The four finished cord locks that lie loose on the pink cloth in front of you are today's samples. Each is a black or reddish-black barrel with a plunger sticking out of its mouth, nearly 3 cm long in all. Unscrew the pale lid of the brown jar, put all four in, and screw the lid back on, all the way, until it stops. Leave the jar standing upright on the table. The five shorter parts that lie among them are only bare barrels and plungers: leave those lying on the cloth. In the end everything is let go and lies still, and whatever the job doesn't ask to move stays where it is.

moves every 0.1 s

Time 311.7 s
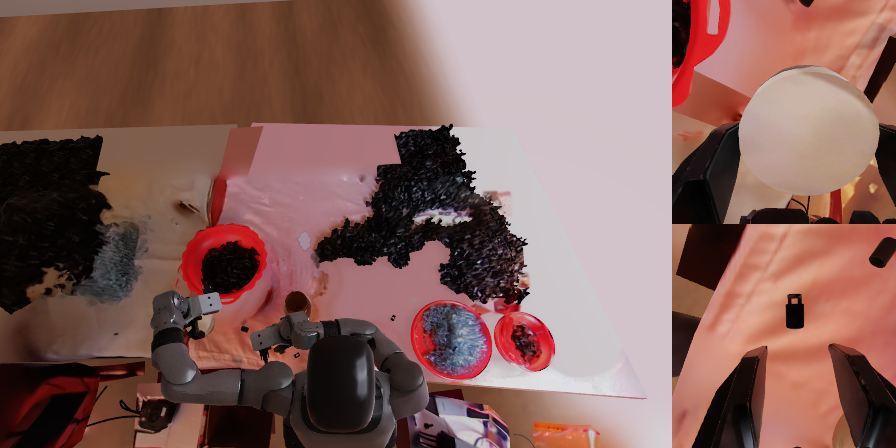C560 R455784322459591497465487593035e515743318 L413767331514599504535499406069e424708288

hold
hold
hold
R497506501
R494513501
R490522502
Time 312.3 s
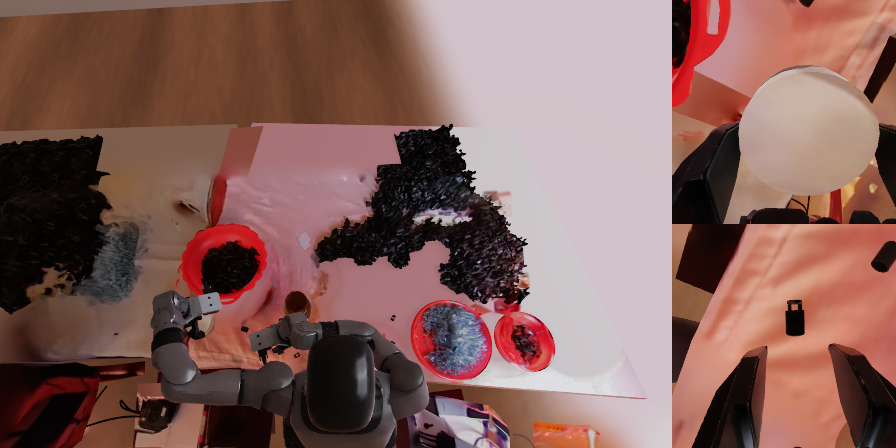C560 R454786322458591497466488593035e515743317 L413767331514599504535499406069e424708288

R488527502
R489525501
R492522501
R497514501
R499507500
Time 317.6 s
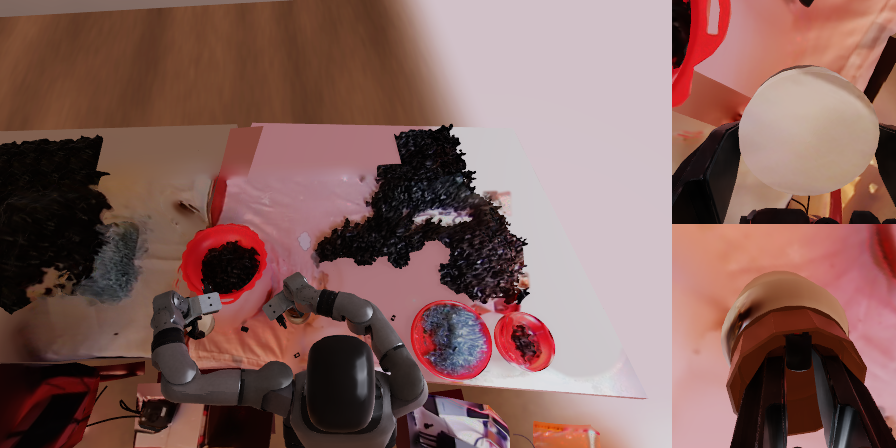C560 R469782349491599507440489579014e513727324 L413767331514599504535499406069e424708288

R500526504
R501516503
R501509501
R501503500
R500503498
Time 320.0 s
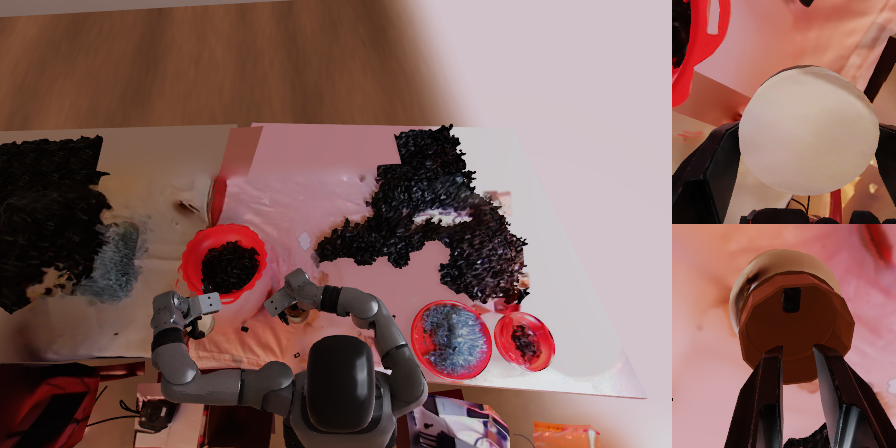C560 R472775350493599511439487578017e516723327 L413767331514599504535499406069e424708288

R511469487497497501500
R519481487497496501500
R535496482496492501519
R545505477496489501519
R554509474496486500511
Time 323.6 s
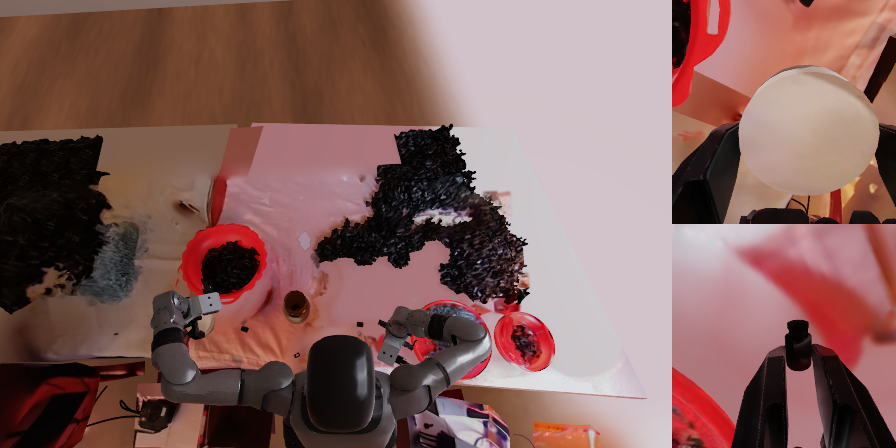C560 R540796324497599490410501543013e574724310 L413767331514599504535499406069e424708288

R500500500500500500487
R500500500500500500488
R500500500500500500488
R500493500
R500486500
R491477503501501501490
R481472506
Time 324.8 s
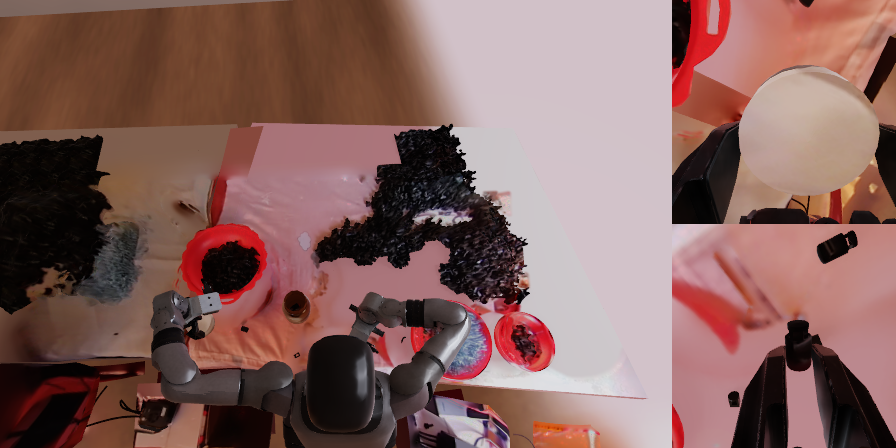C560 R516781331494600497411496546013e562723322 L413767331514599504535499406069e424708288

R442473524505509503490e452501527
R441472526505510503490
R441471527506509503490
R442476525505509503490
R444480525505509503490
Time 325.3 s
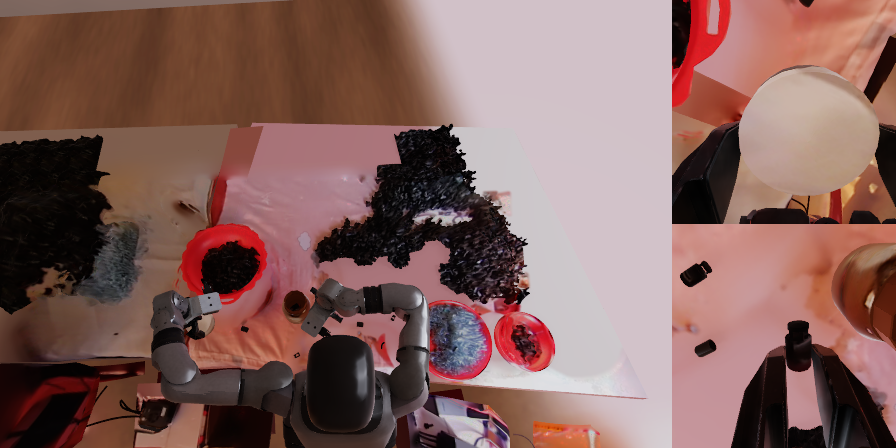C560 R492772339491600505415490552013e540721331 L413767331514599504535499406069e424708288

R448488524504509503490
R452492523504508503490
R464496519503506502490e462492493
R474496515503505502490e471492492
R488498509501503501490
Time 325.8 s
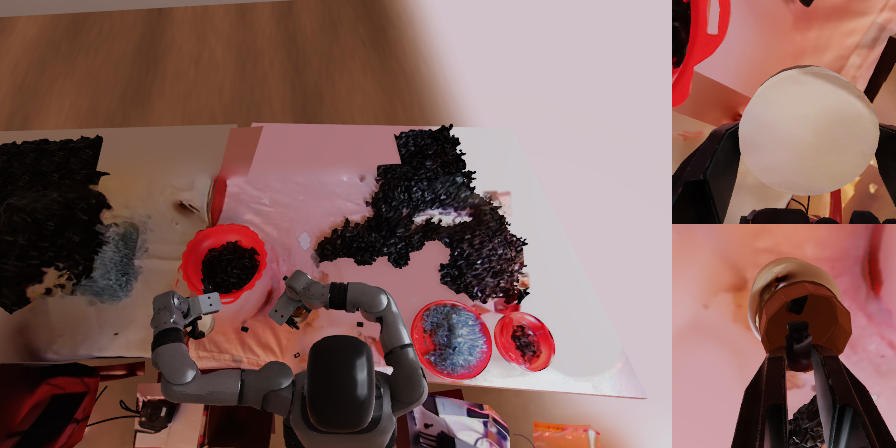C560 R472769346490599511420486559013e520719329 L413767331514599504535499406069e424708288

R495499505
R498497503
R498496502
R498496501
R498496501
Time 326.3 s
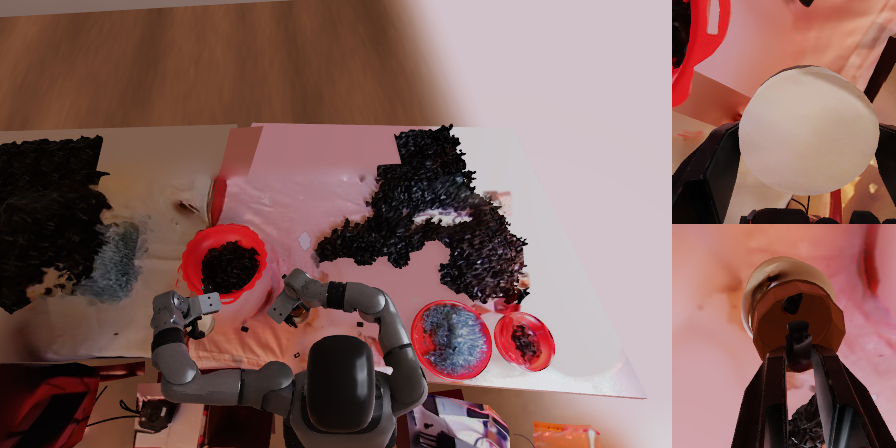C560 R471769347490599511421486559013e519719329 L413767331514599504535499406069e424708288

R499498501
hold
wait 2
R499506501
R498513501
R498523502
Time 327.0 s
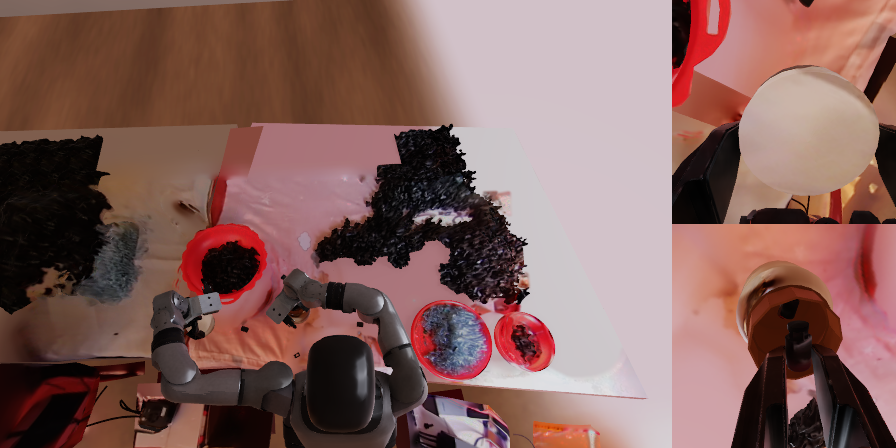C560 R470771347489599510421485560013e518720328 L413767331514599504535499406069e424708288

R499528504
R499530506
R500531507
R500527506
R501524506
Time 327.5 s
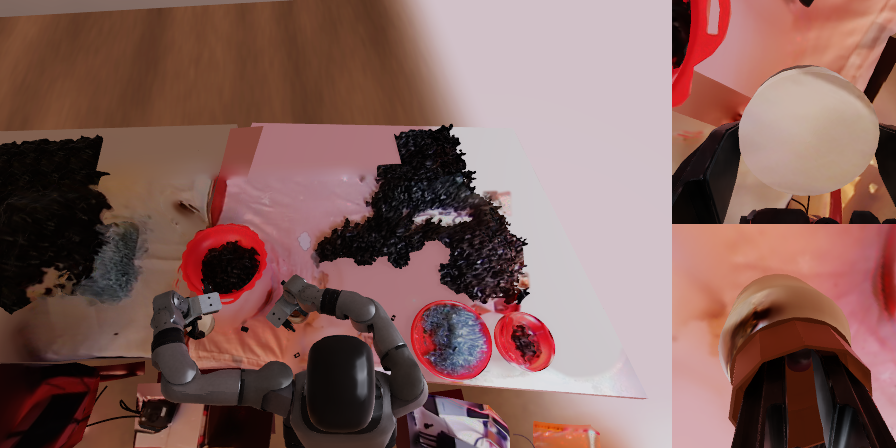C560 R468783348488599509421485560013e515727325 L413767331514599504535499406069e424708288

R502514505
R503508503
R503503502
R502503501
R502503500501500499514
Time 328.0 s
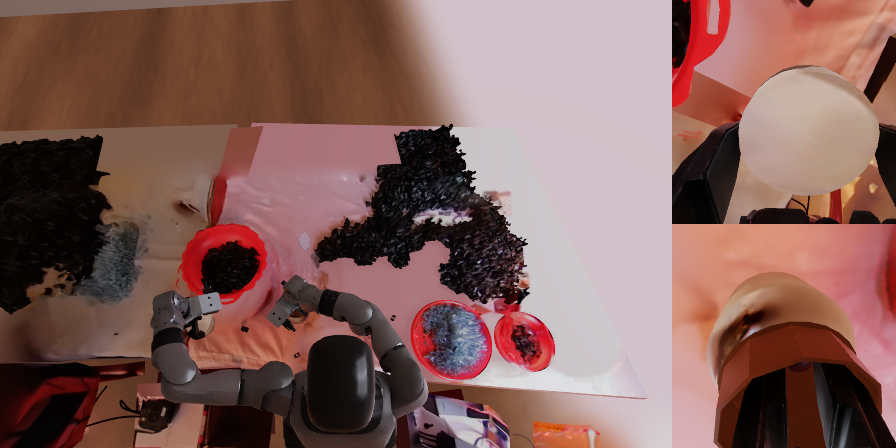C560 R468785349488599510422484560013e514728324 L413767331514599504535499406069e424708288

R502503500
R502502500
R502502500500500499496
R502502501
hold
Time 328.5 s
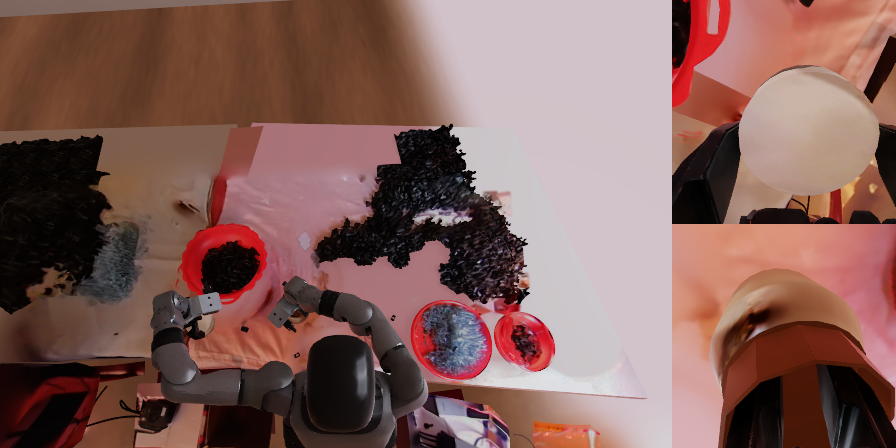C560 R469786350489599511422485560017e514728324 L413767331514599504535499406069e424708288

hold
hold
hold
R500492498
R501485497
R503468496
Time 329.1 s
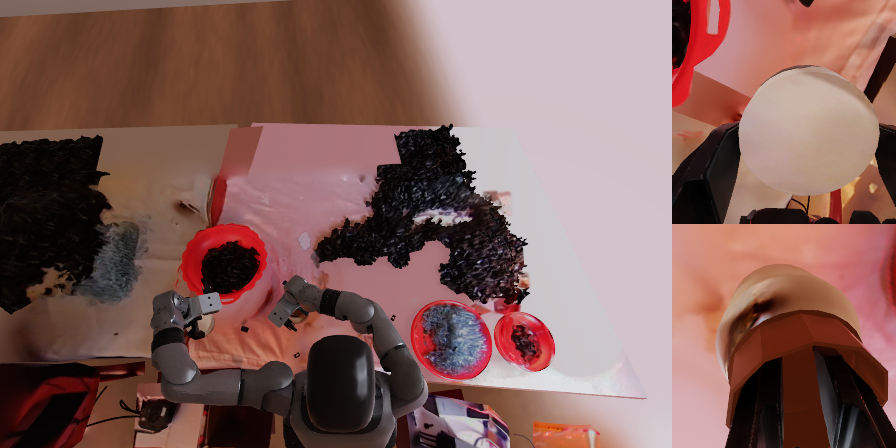C560 R470783350490599511421485560016e515726326 L413767331514599504535499406069e424708288

R504456494
R506453491
R507456486497502502500
R518469481494507504519
R528478477492511507519
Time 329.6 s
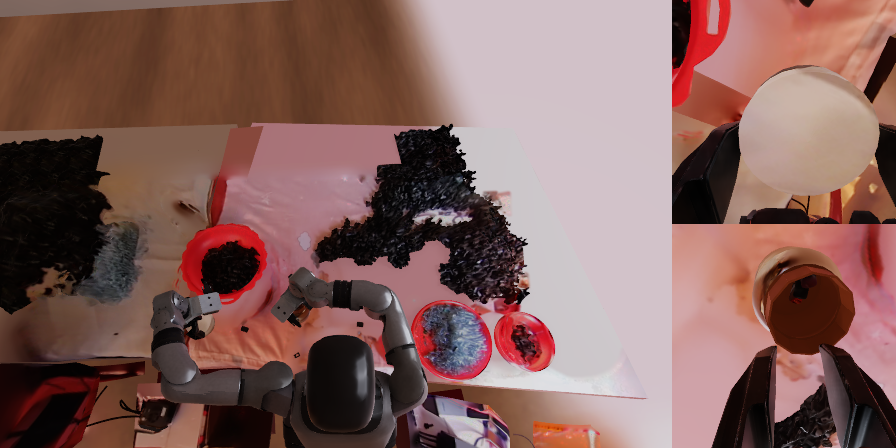C560 R476766346489599510425485564029e525718330 L413767331514599504535499406069e424708288

R542485469489516509512
R550486462487518511500
R554485459486520511500
R554485459487520512500
R546493464488520512500
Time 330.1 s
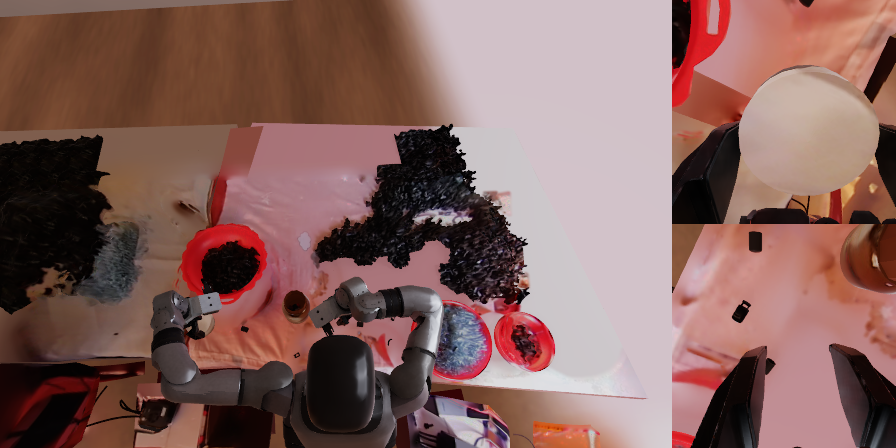C560 R500762332477597495450493587035e551722328 L413767331514599504535499406069e424708288

R540502470489520512500
R528521479491519513500
R521536487493521514500e539538456
R510545493495519514500e528538455
R503545497497517512500
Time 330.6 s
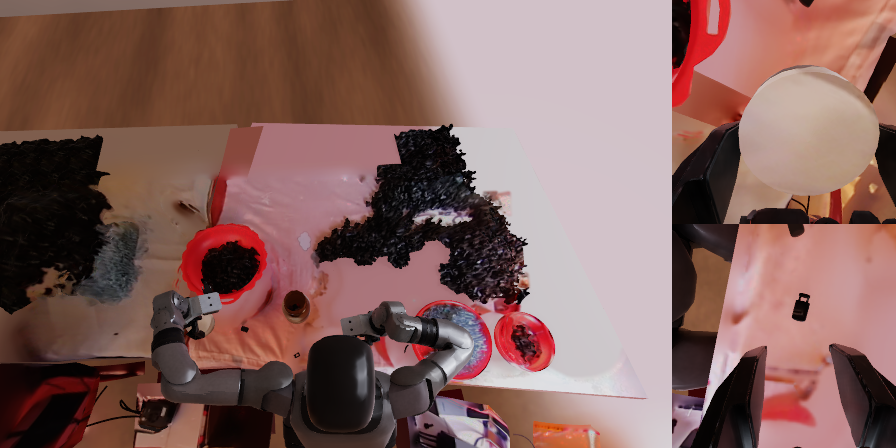C560 R511777322457590489481503598035e569737312 L413767331514599504535499406069e424708288

R495534501499511509500
R493523505502508506500
R494511503502503503500
R497505501
hold
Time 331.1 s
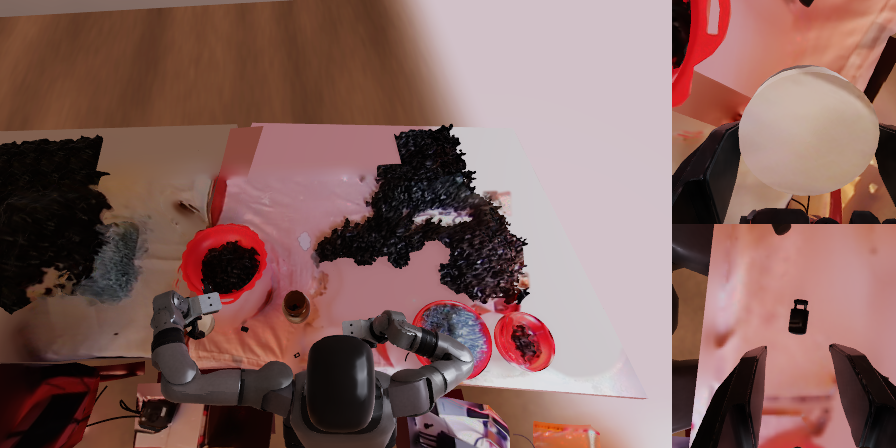C560 R509785323450586493490502600035e569744305 L413767331514599504535499406069e424708288

hold
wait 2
R497505500
R495512501
R491521501
R489527501
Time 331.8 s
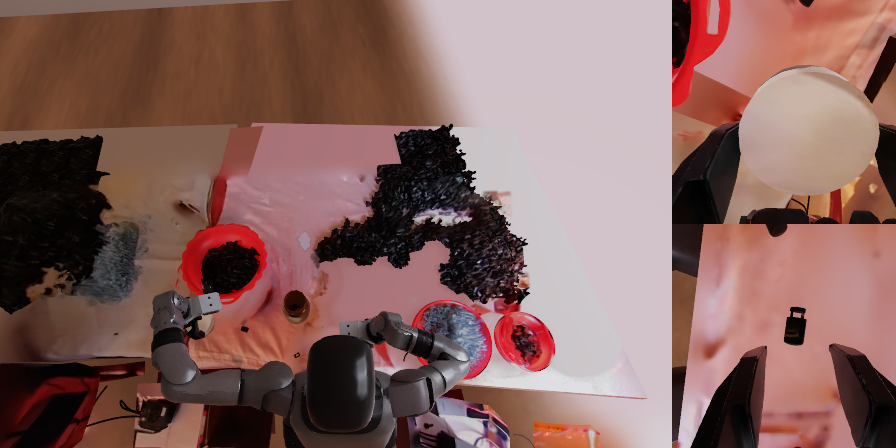C560 R507789324449586494490501600035e568746305 L413767331514599504535499406069e424708288

R489525500
R492522499
R496513499
R498506498
R500502498
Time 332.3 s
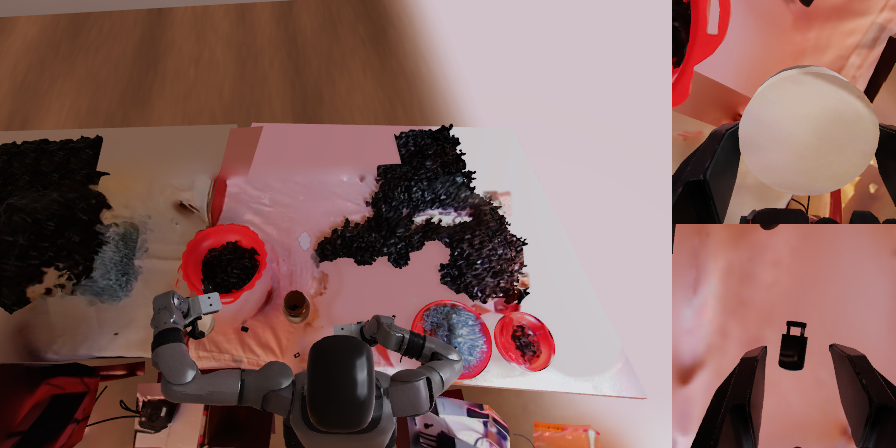C560 R504795324450586494490501600035e564749305 L413767331514599504535499406069e424708288

hold
hold
hold
R499500499500500500464
R499500499500500500464
R500500499500500500478
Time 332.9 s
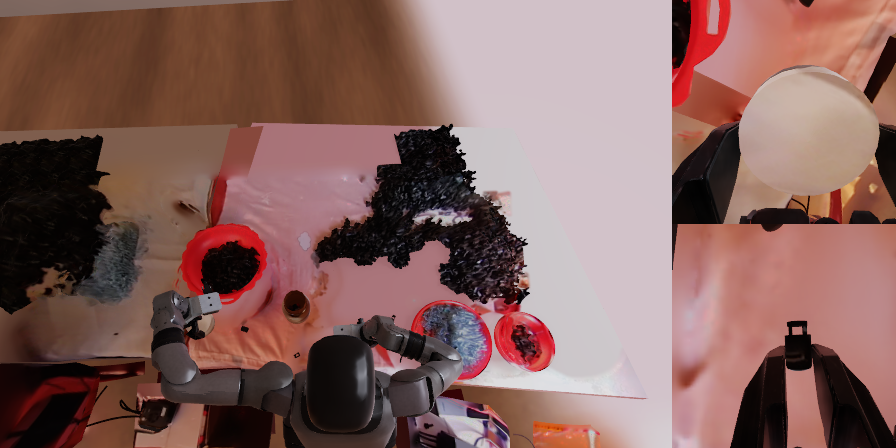C560 R504796324450586494490501600013e564749305 L413767331514599504535499406069e424708288

R501500500500500500487
R500500500500500500487
R500500500500500500487
R500493500
R500486500
R494472505501498498490
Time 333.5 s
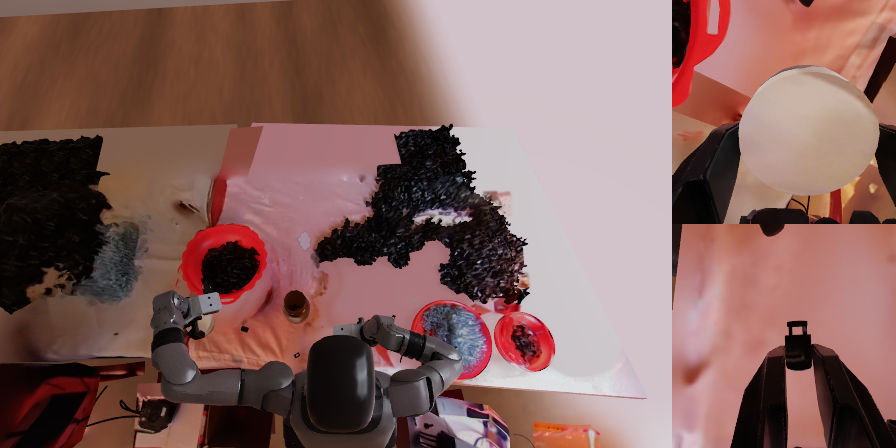C560 R504793324451587495490500599013e563748307 L413767331514599504535499406069e424708288

R488462509502497496490
R477457516504495490490
R471457519505493486490
R467460523506493483490
R469464525505494481490
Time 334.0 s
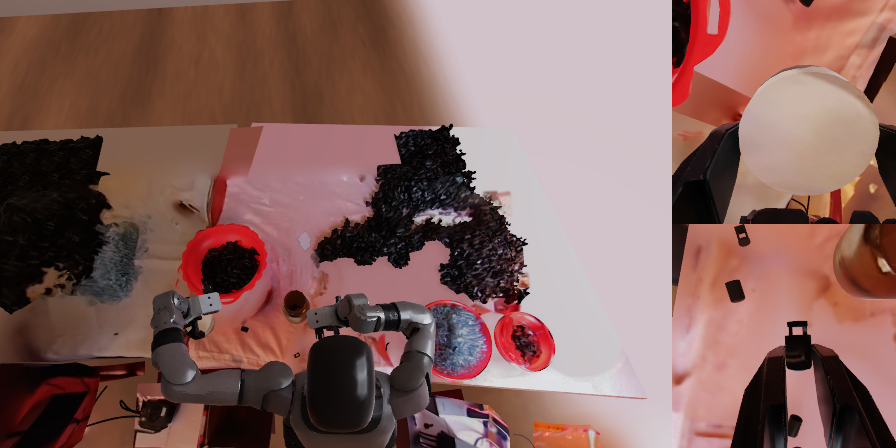C560 R492774332462593499477491597013e548737325 L413767331514599504535499406069e424708288

R466475528506495483490
R465485530506496484490
R464497531506496487490
R463501533507496488490
R473503529507498492490
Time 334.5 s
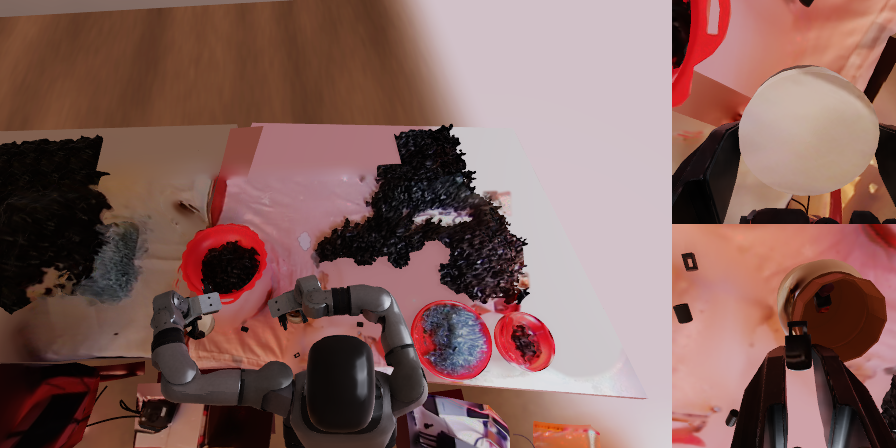C560 R473769343485599506462488592013e521720329 L413767331514599504535499406069e424708288

R482501525506499494490
R494499517504501497490
R497497511
R501497507
R501497505
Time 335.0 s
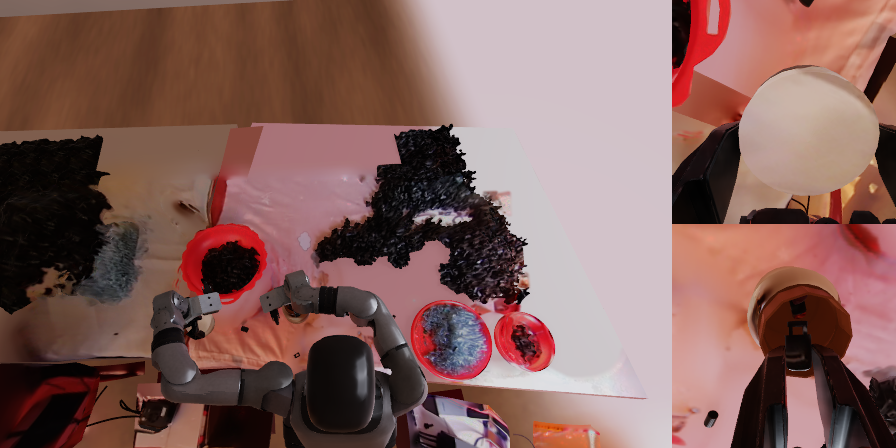C560 R470770347489599509461487591013e515719327 L413767331514599504535499406069e424708288

R500497504
R500496504
R500497504
R500498502
hold
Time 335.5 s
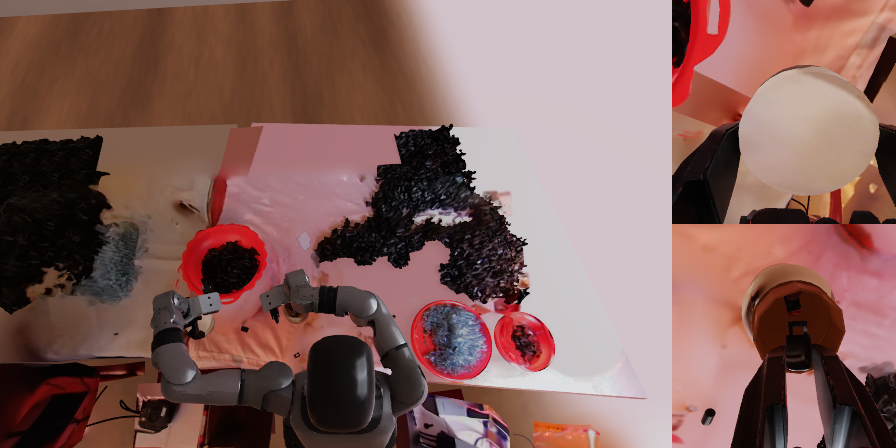C560 R470769348489599511462486591013e514719327 L413767331514599504535499406069e424708288

hold
hold
R499505501
R499511502
R498520504
R499525505
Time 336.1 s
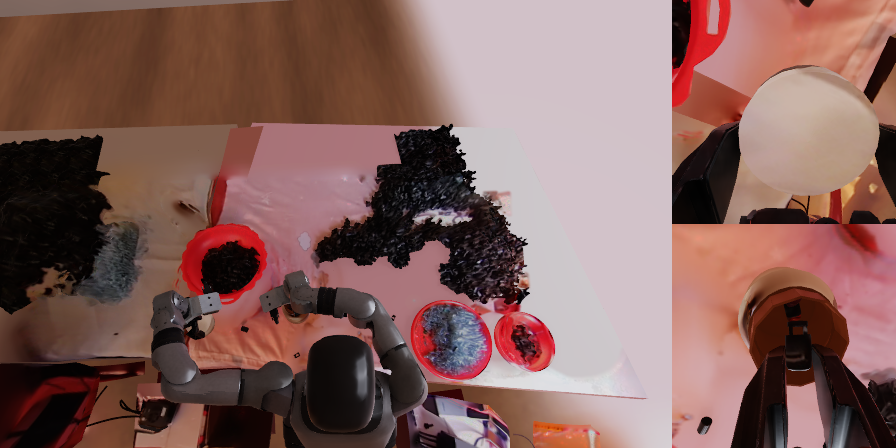C560 R469773348489599510462486591013e513721326 L413767331514599504535499406069e424708288

R498527505
R498527505
R498523504
R500519504
R501512503
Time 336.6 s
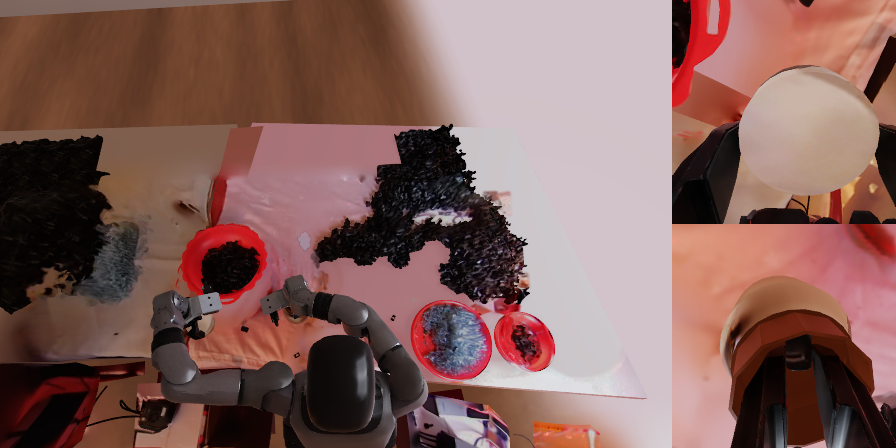C560 R468782350489599511462486592013e511727323 L413767331514599504535499406069e424708288

R501507502
R501503500
R501502499
R501502499499500500514
R501503500
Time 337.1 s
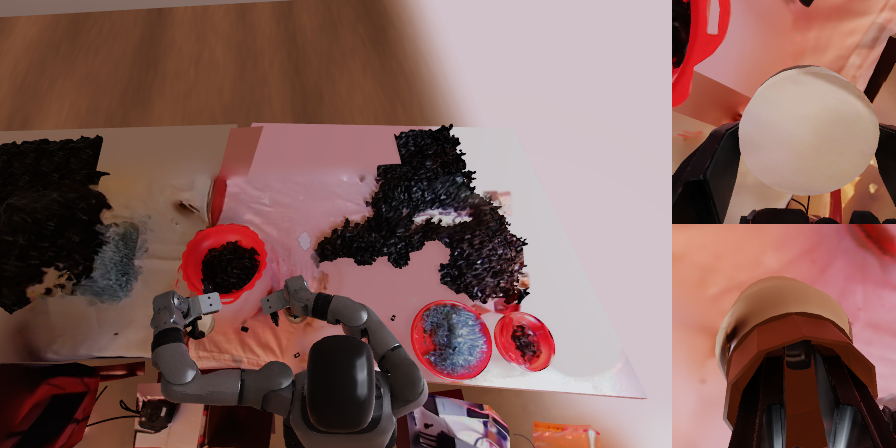C560 R468783350488599511462485591018e510727323 L413767331514599504535499406069e424708288

R501502500
R501502499500500500494
R501501499500500500494
R501501499500500500495
hold
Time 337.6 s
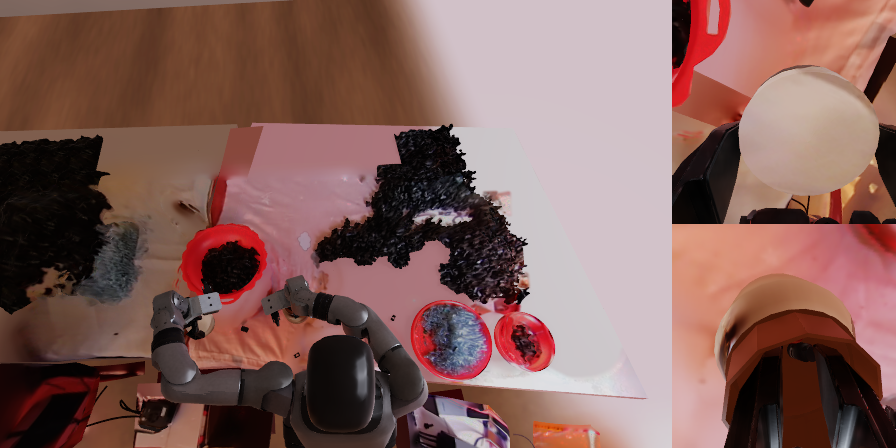C560 R469784350489599511462485591017e511727323 L413767331514599504535499406069e424708288

hold
hold
hold
R500493499
R501486498
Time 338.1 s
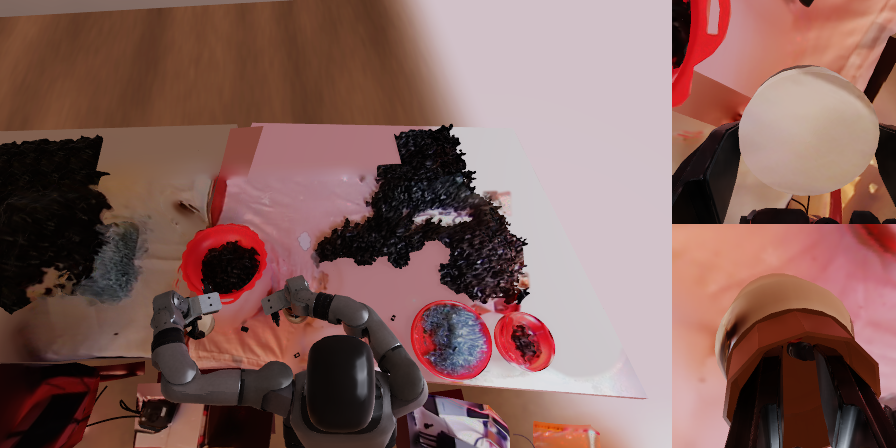C560 R469783350489599512462485591017e511726323 L413767331514599504535499406069e424708288

R503469496 L506499502
R503458493 L513499504
R506458491498501503500 L531498510
R508464488496502506500 L544498515
R517477487493505514540 L556497518
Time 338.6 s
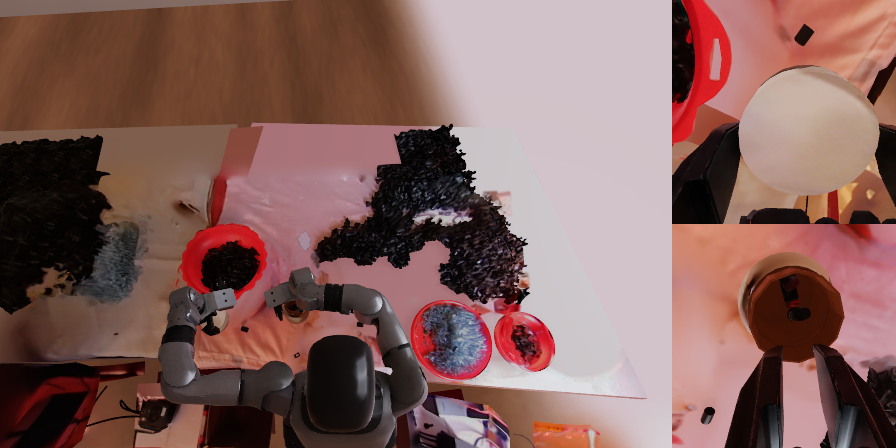C560 R473768349486598510465486593023e521721328 L424767335515599504535498406069e424708289

R522486486492508521540 L562497520
R530495485490512532540 L565496521
R531496484490513539532 L565496520
R522503489493514544520 L563496519
R509507495497515546507 L562496518
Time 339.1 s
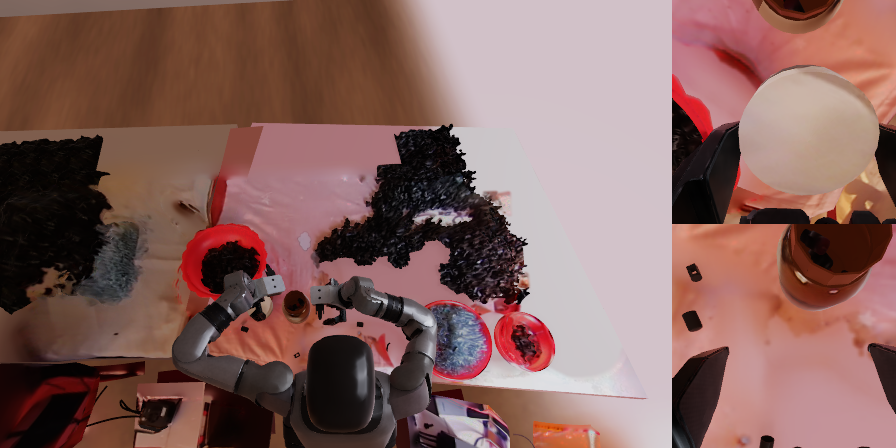C560 R489773342443582500494496600080e549740322 L453766344515599503533498406069e427713304

R496517504501516546500 L557495517e525518552
R493524512504518545500 L552495517e531516548
R485522516506516539500 L537499516503497501490
R482517517507515533500e476528466 L524504513503497501490
R481509514506510522500e474517484 L509510510504498501490
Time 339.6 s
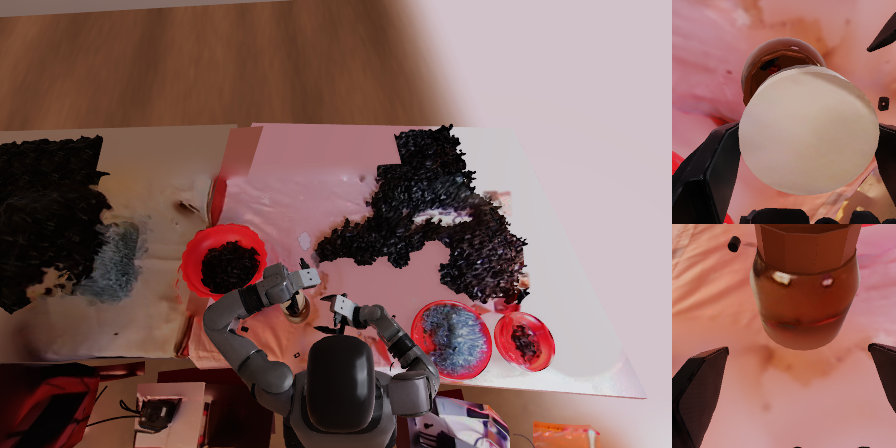C560 R484785345410538519521501598080e553760299 L472768348514599500534495406069e437720321

R484505510504507514500 L505513507503500501490
R491500505503503507500 L501507506503500501490
R495498502502501504500 L503500506504501500490
R496495499 L502496505504501500490
R498496499 L502496505503501500490
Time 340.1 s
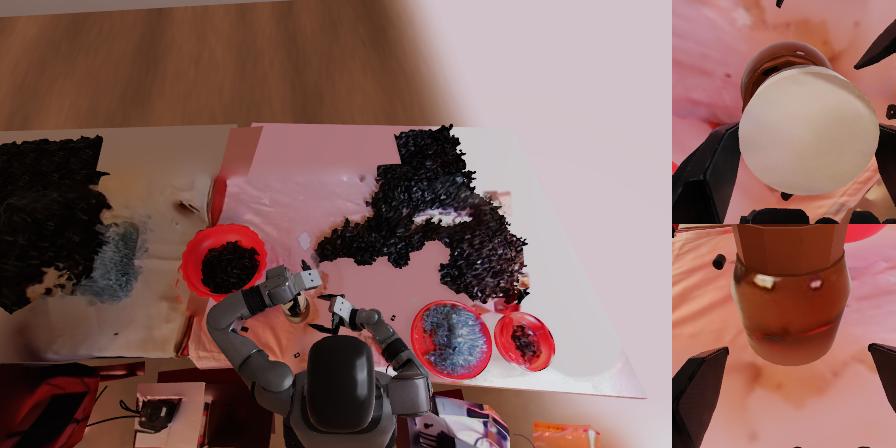C560 R482786347408531524526501597080e548762298 L472772348513599501536496407069e438722321

R497495499 L502496505
R497495499 L502496504
R498496499 L502497503
R498497499 L501498502
R499499499
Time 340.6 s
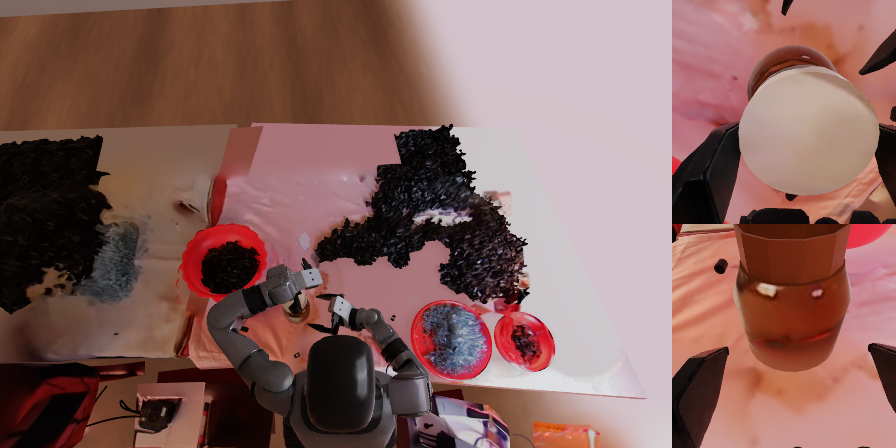C560 R482785347408530524525500597080e548762298 L472771349513599503535498406069e438722322

hold
hold
R494502501
R488504503
R482508505
R479510505
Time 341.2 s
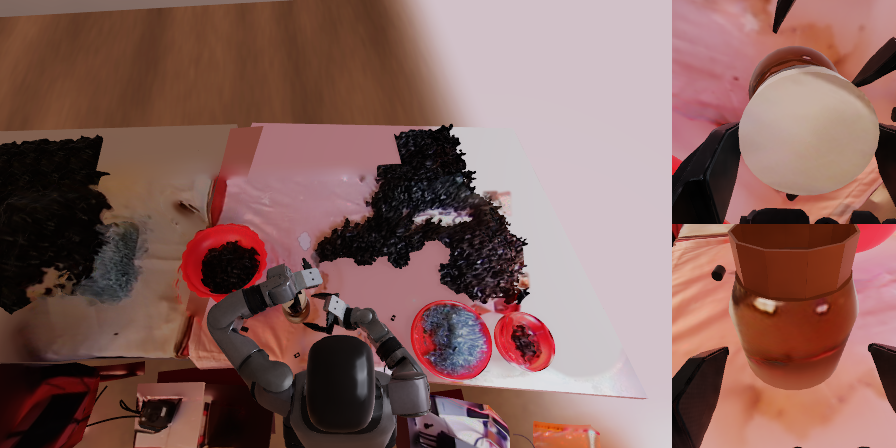C560 R477786348407528524525500597080e544762299 L472771350513599503535499406069e438722322

R480510504 L500503501500504500490
R484509504 L500505501500508500490
R491506502 L500510501500507500490
R496504500 L499513501500504500490
R499502500 L499516500
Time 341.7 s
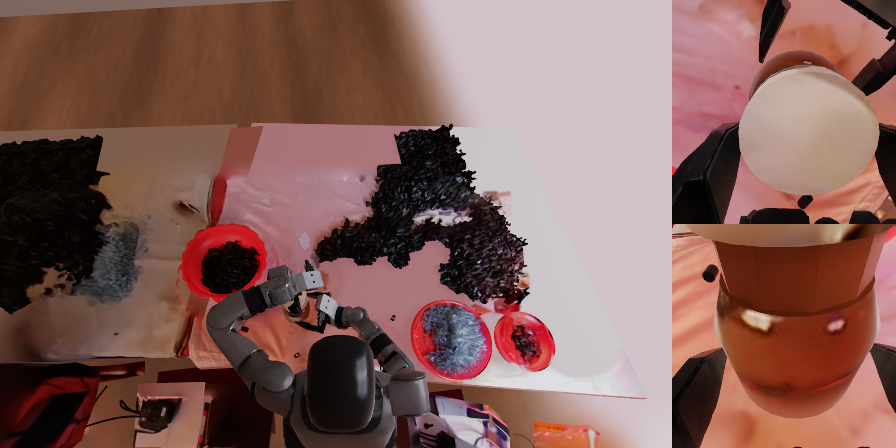C560 R472788350407529524526500597080e539762302 L473774350514599504527500404069e437723321

L499517499
L500515498
L500513498
R499500500500500499475 L500508498
R499500500500500499475 L500505498
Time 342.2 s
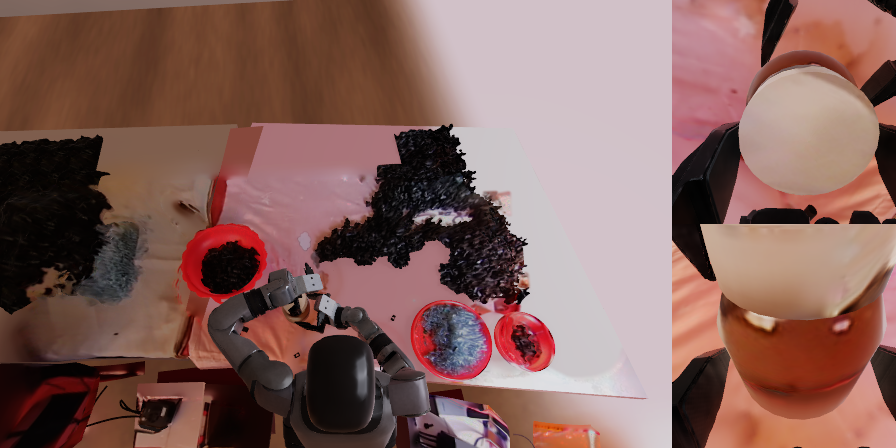C560 R472789349407529524525500597076e539762302 L472779351513599504528500404069e437726321

R500500501500500499480 L500502498
R500500501500500500480 L500502497e499496500
R501500501500500500480 L500502497
L500502496
L501502497
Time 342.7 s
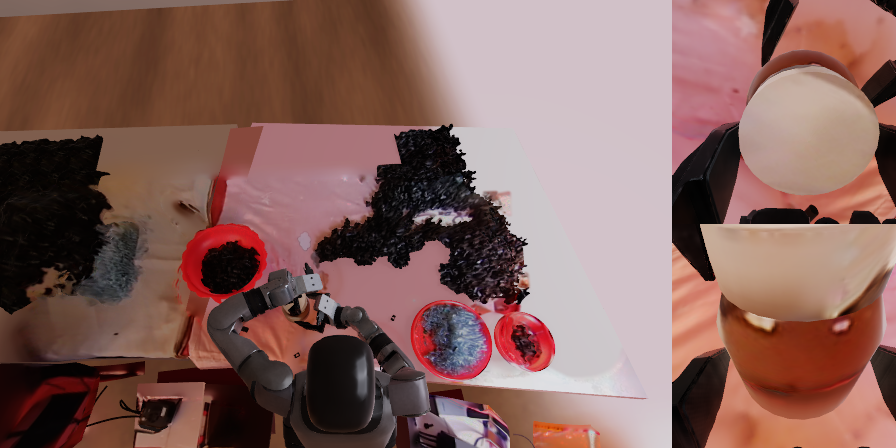C560 R472789350407530524525500597076e539762303 L472779351513599505528501404069e437725321

L500502497
L500502498
L500502498
L500502498499506500490
L500501498499512500490
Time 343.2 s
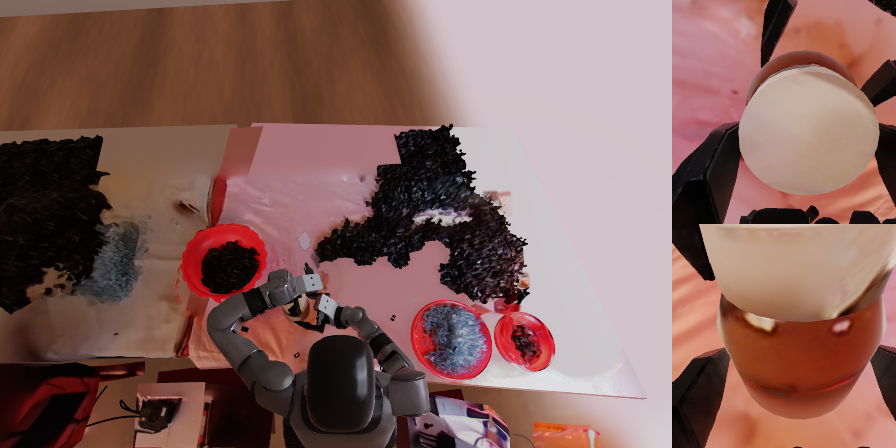C560 R472789350407530524525500597076e539762303 L472779351514599504525500403069e437725321

L500502497499529500490
L500502497499542501490
L500502497499553501490
L500502497499558501490
L500501498500559500490
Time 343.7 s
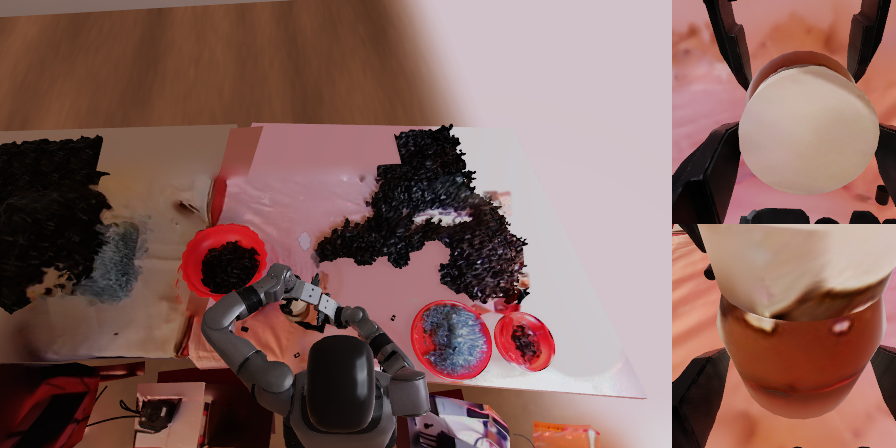C560 R472789350407530523524500597076e539762303 L472779350513599494461499408069e436721320

L500501498500558500490
L500501498500548500490
L500501498500538500490
L500501498500528500490
L500501498500524500490
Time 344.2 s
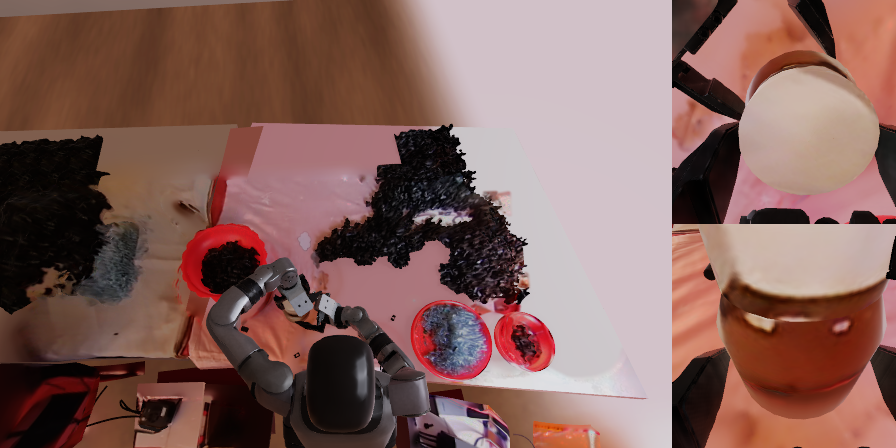C560 R472789350407530523525500597076e539762303 L471779349507599488416500446069e438722322

L500501498499522499490
L501501498499522499490
L501501498499520499490
L501501498500518500490
L501501498499512500490
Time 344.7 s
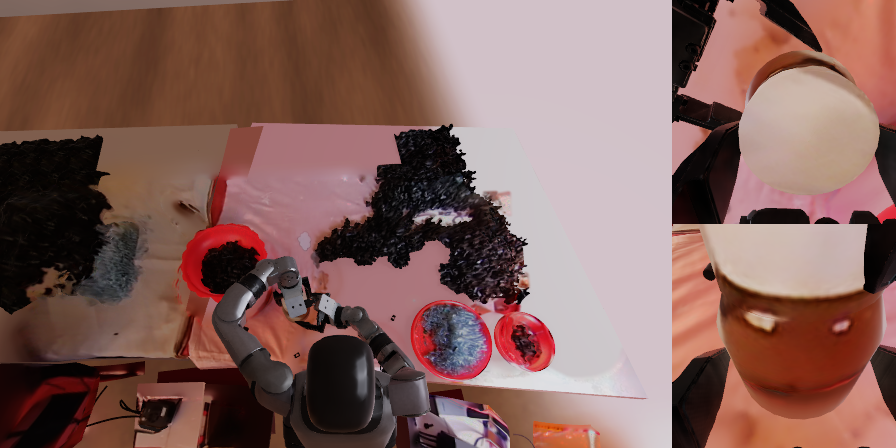C560 R472789350408530524525500597076e539762303 L471779349504599487405500470069e441722324

L501501498499507499490e503495502
L501501496499505499490e502495502
R499500498 L501501496499504500490
R499500498 L501501495499503500490
R499500498 L501501495498503500490
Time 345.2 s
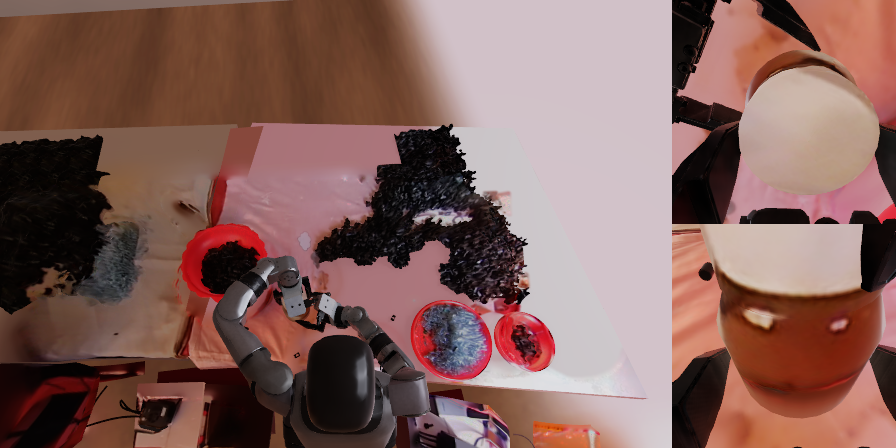C560 R472789350408530525526500597076e539762303 L471779350504599487404500472069e441721324

R499500498 L501501496498503500490
L501501496498503499490
L501501496499503499490
L501501496
L501501496
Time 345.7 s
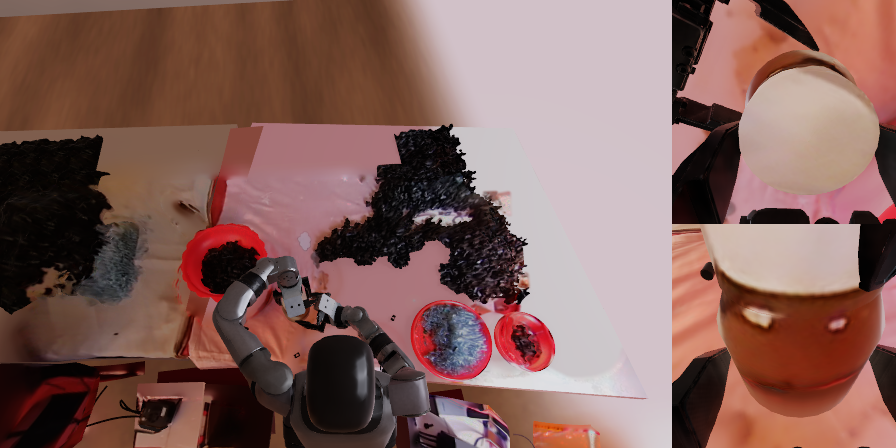C560 R472789350408530524525500597076e539762303 L471779350504599487404500473069e441721324

L502501497
L502501497
L502501497499502500514
L502501497499502500514
L501498498499501500511
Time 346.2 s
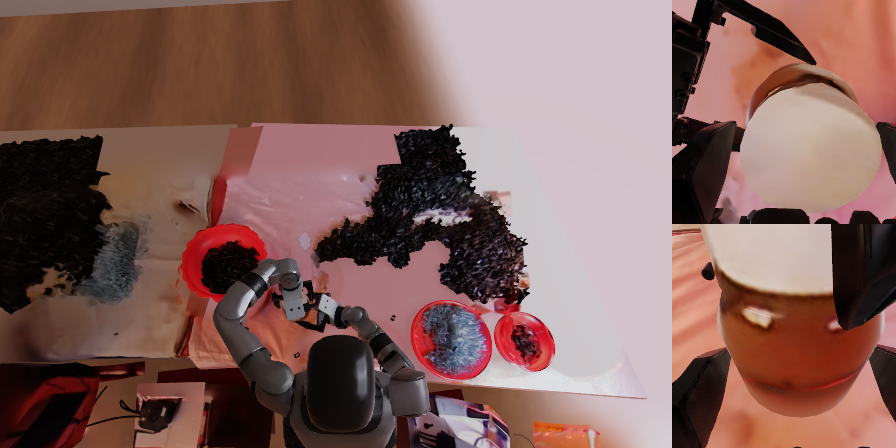C560 R472789350408530524525500597076e539762303 L471780347503599484402499478079e442721325

L499492506501496500500
R500500500500500500514 L500486507501497499500
R500500500500500500506 L500482507502497499500e501484501
R502499499500500500505 L500471508502497499500e502478500
R506498499 L498464508501497500500
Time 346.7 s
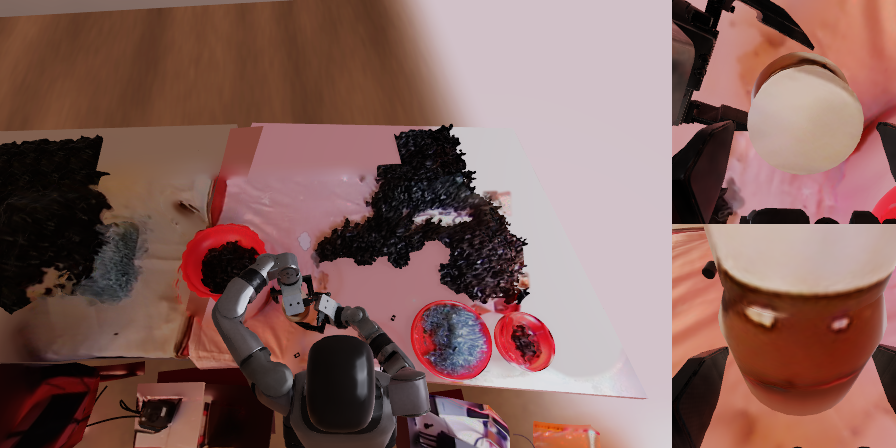C560 R472789350408530524525500597080e540762302 L471773349502599486402499478080e442716325

R510495498 L500468505
R513493497 L499474506500497499500
R523486495 L499484505501497499500
R531480493 L499491505501496499500e503487499
R528479494 L500495504501497499500e503486499
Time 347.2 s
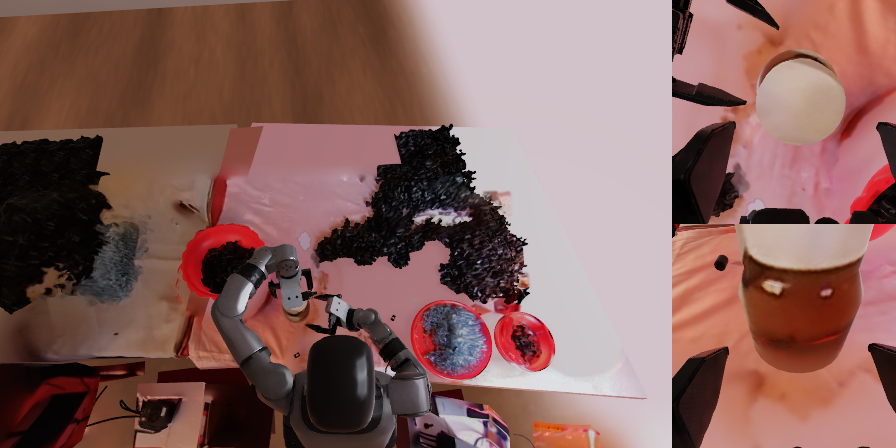C560 R481785347408532523524499597080e547762298 L471765350501599485402498479080e443712325

R520481496 L499497504501497499500
R511488499 L500500503500497499500
R505493500 L501497504502496499500
R502497502 L501496504502497499500
R502498502 L501497503
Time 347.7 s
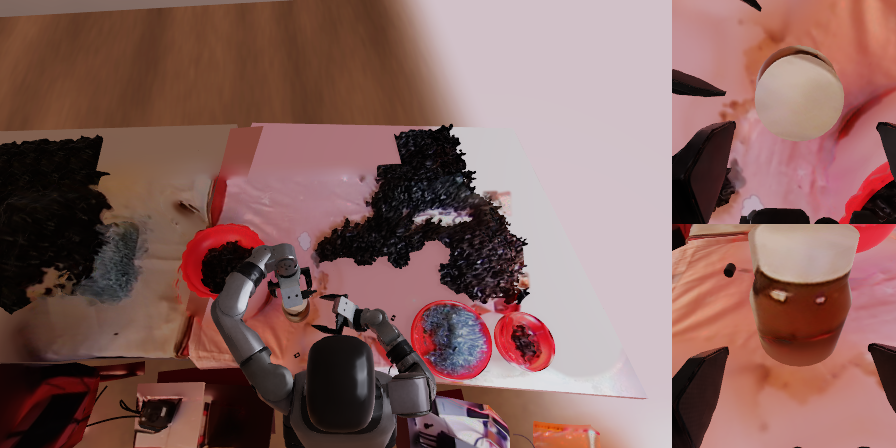C560 R484782345407530523524500597080e551762296 L470765350502599485403499476080e443710325

R502498502 L501499501
R502498502
R502499501
hold
hold
